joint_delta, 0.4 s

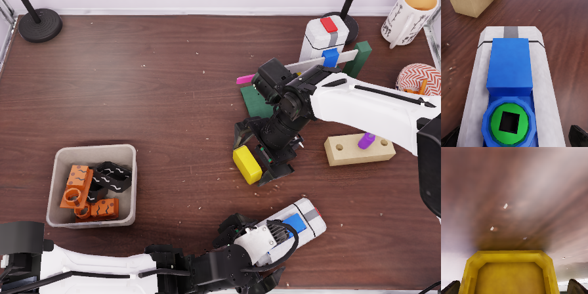R joints 38 127 93 -51 -30 99, 288 -65 36, -26 44 -86, -86 -51 0, 94. L joints -82 118 56 25 -16 -12, 118 -88 37, 38 -73 -58, -88 -47 2, 94. Camera 3 0 723, 43 0 -90, 0 -100 0

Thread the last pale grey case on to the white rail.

R488483522442500479501 L494456464483485496501
